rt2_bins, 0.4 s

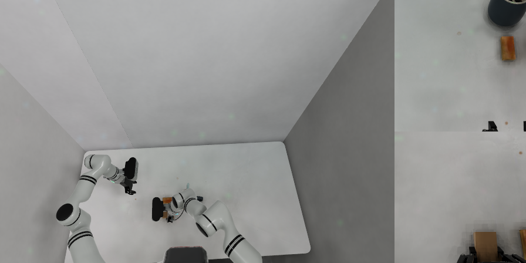R 281 120 25, 0 26 -97, 100 1 0, 28. L 394 290 120, 0 -17 -99, -100 -5 1, 43. Camera 52 -28 1303, 49 1 -87, 1 -100 0

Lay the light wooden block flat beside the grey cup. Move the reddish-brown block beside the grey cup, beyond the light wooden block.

0 128 128 127 128 128 128 72 128 128 128 128 128 128 73
